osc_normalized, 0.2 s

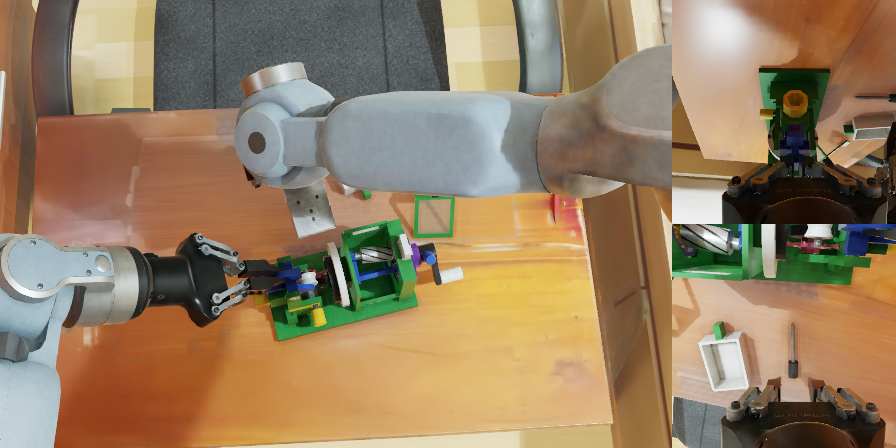R 516 38 51, 28 7 -96, -25 97 -1, 29. L 365 43 114, 16 -78 -61, 98 20 0, 8. Camera 102 -2 1099, 31 -2 -95, -5 -100 0

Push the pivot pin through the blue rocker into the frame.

[0.034, 0.010, -0.128, 0.011, -0.010, 0.013, 0.45, 0.000, 0.000, 0.000, 0.000, 0.000, 0.000, 1.00]
